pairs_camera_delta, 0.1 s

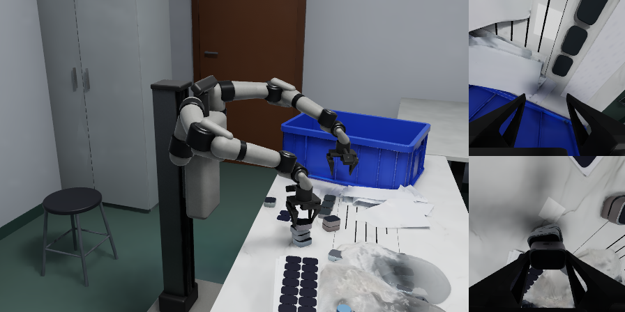R 233 227 1669, 0 94 34, 95 -10 29, 57. L 438 68 2001, 0 94 35, -100 1 -2, 71. Base. Camera 871, 0 -94 -34

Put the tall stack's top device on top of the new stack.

R: position x=+1 y=+1 z=-2 rotation rx=-0.1 ry=+0.2 rz=+0.0 grip=-41 | L: position x=+0 y=+0 z=+0 grip=+1
